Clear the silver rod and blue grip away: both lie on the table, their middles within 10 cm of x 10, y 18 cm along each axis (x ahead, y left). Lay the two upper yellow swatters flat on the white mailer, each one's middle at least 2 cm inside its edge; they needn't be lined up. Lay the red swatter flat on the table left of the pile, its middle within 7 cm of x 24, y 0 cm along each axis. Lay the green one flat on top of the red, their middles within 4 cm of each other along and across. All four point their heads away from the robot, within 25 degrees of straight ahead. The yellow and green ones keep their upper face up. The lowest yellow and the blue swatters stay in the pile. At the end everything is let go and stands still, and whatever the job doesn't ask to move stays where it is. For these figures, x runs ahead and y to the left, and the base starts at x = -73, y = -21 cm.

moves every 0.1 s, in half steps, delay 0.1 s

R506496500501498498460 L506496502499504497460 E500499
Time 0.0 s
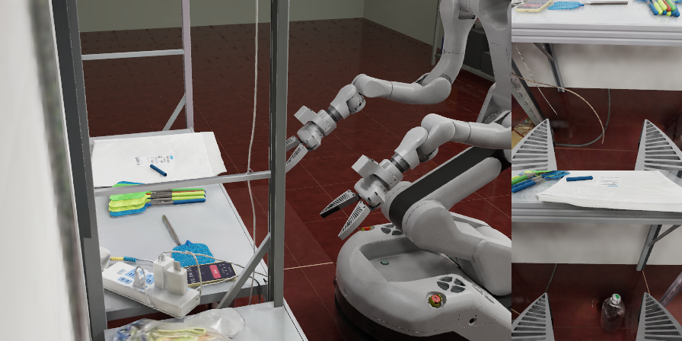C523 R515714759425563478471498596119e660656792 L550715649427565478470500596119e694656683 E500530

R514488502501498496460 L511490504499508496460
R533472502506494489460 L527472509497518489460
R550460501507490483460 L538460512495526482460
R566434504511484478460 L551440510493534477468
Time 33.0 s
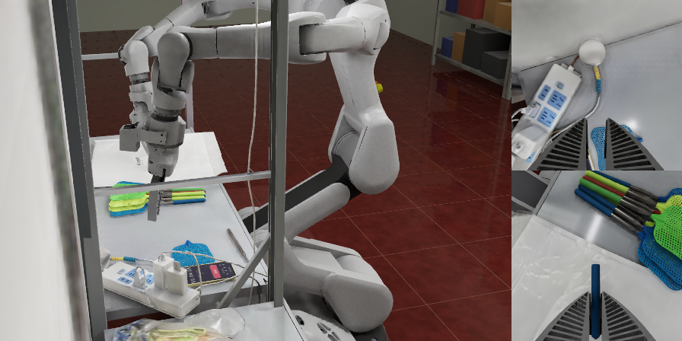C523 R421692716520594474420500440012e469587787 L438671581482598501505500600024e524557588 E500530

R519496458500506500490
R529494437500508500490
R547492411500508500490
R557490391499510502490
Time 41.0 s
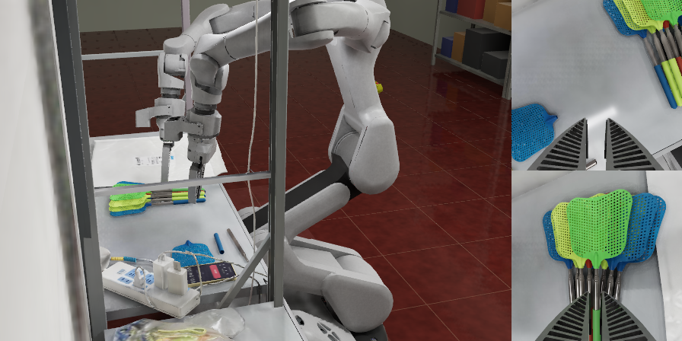C523 R432694676493594467490532594013e470604780 L457683627485599502520501598024e525549590 E500530

R490494491
R495498494
R501506496
R501510496e495486496
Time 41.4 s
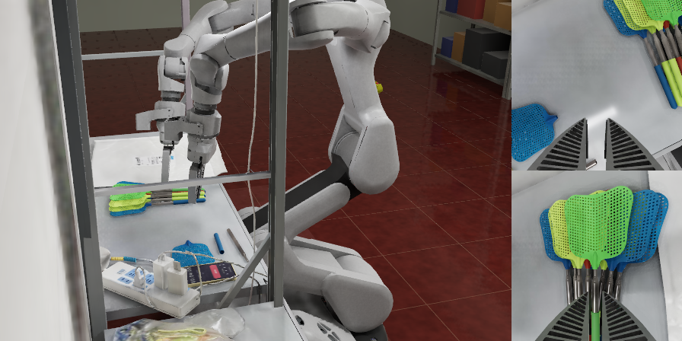C523 R431695675492594467490532594013e469602780 L457683627485599502520501598024e525549590 E500530

R502508499e494482498
R493496494
R498504493
R503506497
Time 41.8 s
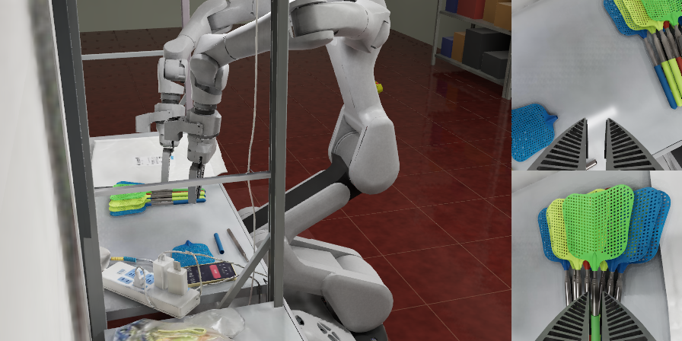C523 R431697675492594467490532594013e469600779 L457683627485599502520501598024e525549590 E500530

R502508499
R502512499e497490497
R502510499e496486499
R500500500
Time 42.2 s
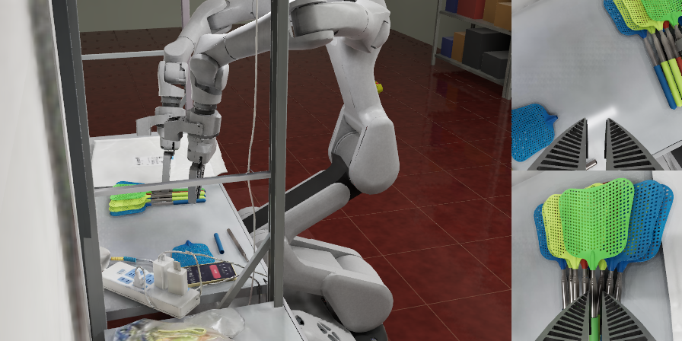C523 R431699674493594467490532594013e468599778 L457683627485599502520501598024e525549590 E500530

R500500500
hold
hold
hold
R502500501500500500487
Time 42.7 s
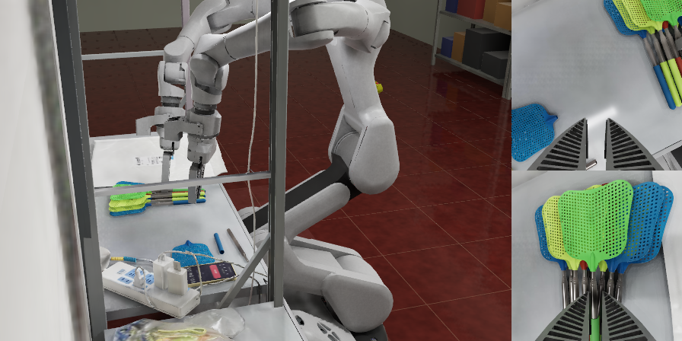C523 R431699674492594467490532594013e468598778 L457683627485599502520501598024e525549590 E500530

R502500501500500500487
R502500501500500500494
R500500500500500500494
R500500500500500500494
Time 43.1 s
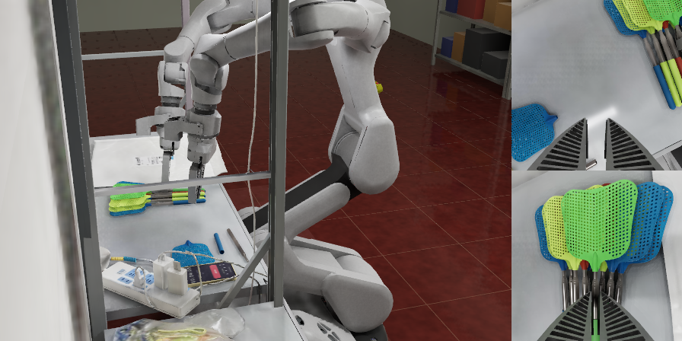C523 R431699674492594467490532594007e468598779 L457683627485599502520501598024e525549590 E500530

R500494500
R500488500
R500472500
R501460498
R497446497
R497442497
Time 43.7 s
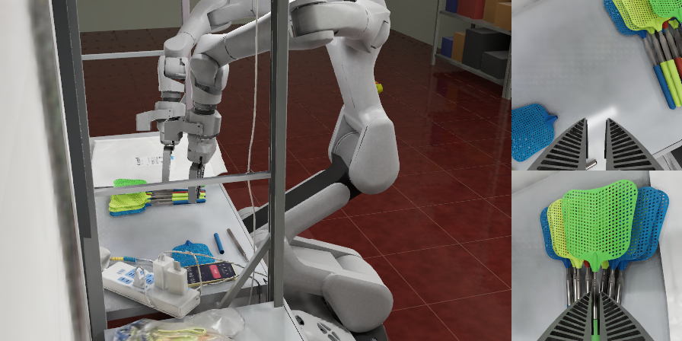C523 R431694675493594467490532594007e468596779 L457683627485599502520501598024e525549590 E500530

R497460497e494472500
R499482498e496482499
R497492497
R499496496
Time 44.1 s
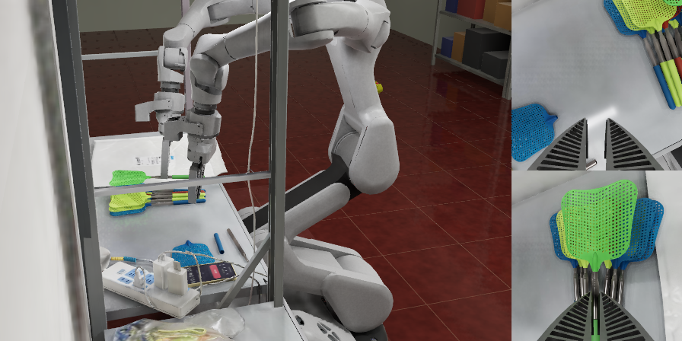C523 R431688675492594468490532594007e467592780 L457683627485599502519501598024e525549590 E500530

R501498496
R501498496
R499498498
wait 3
R500498508
R499496518502498501494
R495494544
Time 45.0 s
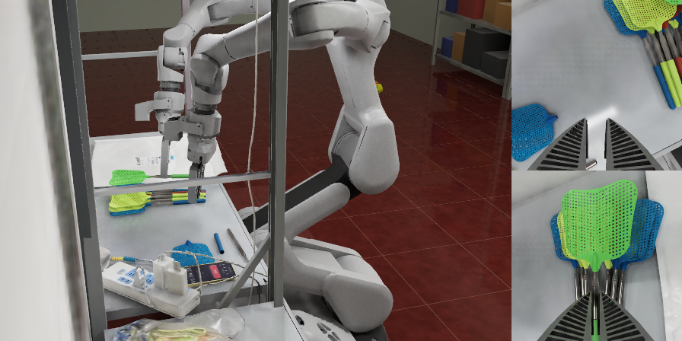C523 R431688675492594467490532594007e468592781 L457683627485599502519501598024e524549590 E500530

R493494567502496501494
R487490600504496501494 L495502509500498500500
R486486621506494502494 L491502518502496499500
R483486630506494502494 L473506542501490498500
